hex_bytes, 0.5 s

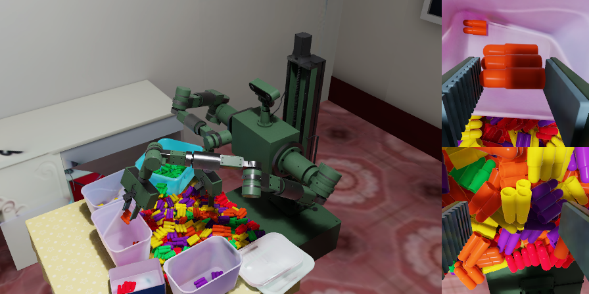R -57 1188 1371, -4 100 7, -49 -8 87, 62. L -329 1103 1198, -39 92 -7, -65 -22 72, 43. Base. Camera 1306, 0 56 83, 100 0 0

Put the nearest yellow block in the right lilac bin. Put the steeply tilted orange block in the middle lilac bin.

7FF7FE7FF80080080047F85A8388347E07F483FAA6800800800
